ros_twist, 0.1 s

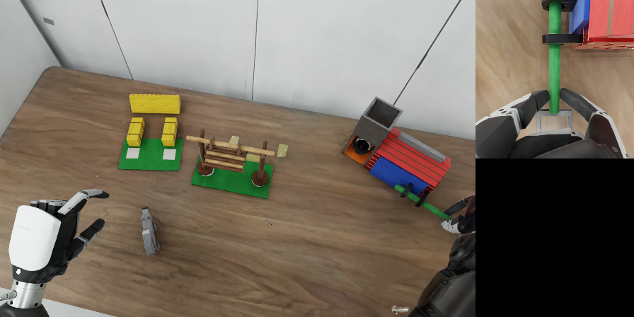R 507 -433 40, 8 14 -99, 91 -42 1, 10, tips -7 140 175, -4 171 170, -12 129 110, -34 125 105, -51 127 109. L 327 247 165, 64 -48 -60, 64 -11 76, 47, tips 55 122 171, 51 190 164, 41 132 105, 62 129 97, 78 128 96. Camera 169 -42 764, 46 10 -88, 22 -98 0

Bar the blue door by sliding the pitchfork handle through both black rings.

right_twist: {linear: {x: 0.025, y: 0.054, z: 0.001}, angular: {x: 0.00, y: 0.00, z: 0.00}}
right_gripper: {position: 0.000}
right_thumb: {thumb_x: 0.000, thumb_y: 0.000, thumb_z: 0.000}
right_index: {index_x: 0.000, index_y: 0.000, index_z: 0.000}
right_middle: {middle_x: 0.000, middle_y: 0.000, middle_z: 0.000}
right_ring: {ring_x: 0.000, ring_y: 0.000, ring_z: 0.000}
right_little: {little_x: 0.000, little_y: 0.000, little_z: 0.000}
left_twist: {linear: {x: 0.000, y: 0.000, z: 0.000}, angular: {x: 0.00, y: 0.00, z: 0.00}}
left_gripper: {position: 0.049}
left_thumb: {thumb_x: 0.000, thumb_y: 0.000, thumb_z: 0.000}
left_index: {index_x: 0.000, index_y: 0.000, index_z: 0.000}
left_middle: {middle_x: 0.000, middle_y: 0.000, middle_z: 0.000}
left_ring: {ring_x: 0.000, ring_y: 0.000, ring_z: 0.000}
left_little: {little_x: 0.000, little_y: 0.000, little_z: 0.000}
